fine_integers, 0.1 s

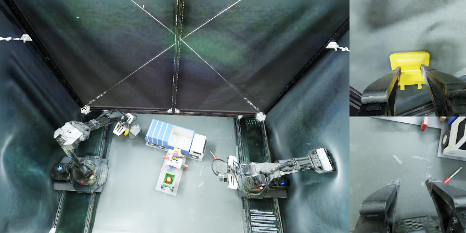R -6 -240 192, 7 50 -86, 100 -8 3, 36. L 288 304 22, 1 1 -100, -86 50 0, 32. Camera -218 11 1257, 44 -2 -90, 3 -100 3
-607,-24022,19190,-20095,-18799,-5740,3571,28794,30385,2209,-15592,27095,107,3174

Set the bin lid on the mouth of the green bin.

-585,-24006,19212,-20106,-18802,-5750,3490,28808,30377,2322,-15596,27075,73,24
